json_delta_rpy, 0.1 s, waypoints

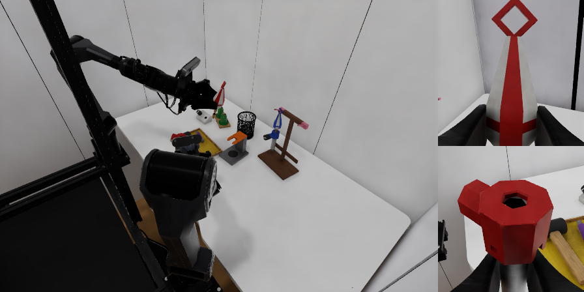R 158 0 193, 21 96 -19, 97 -23 -11, 18. L 264 -50 352, 42 -91 -8, -91 -41 -9, 30. Camera -83 -512 696, 46 59 -67, 79 -61 0

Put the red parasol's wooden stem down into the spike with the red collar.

{"right": {"position": {"x": 1.7, "y": 2.7, "z": 18.7}, "rotation": {"roll": 1.7, "pitch": -3.8, "yaw": 2.3}, "grip": 0.00}, "left": {"position": {"x": -42.8, "y": 9.3, "z": 11.6}, "rotation": {"roll": -1.2, "pitch": -0.9, "yaw": -2.5}, "grip": 0.00}}
